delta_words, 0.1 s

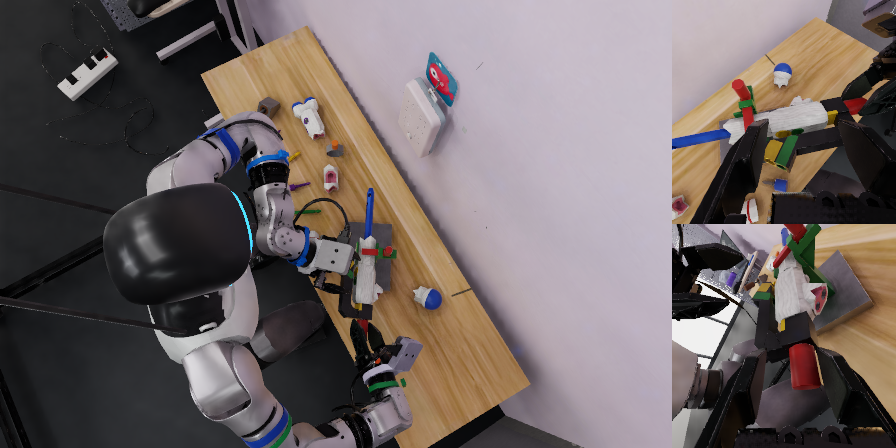R 53 951 64, -28 34 90, 66 75 -8, 44. L 28 892 155, 74 64 -22, -30 1 -95, 60. Camera 1067, 0 96 27, 100 0 0

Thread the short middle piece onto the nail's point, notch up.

R left 1 down 4 near 4 tipnear 1 open 1 L right 0 open 1
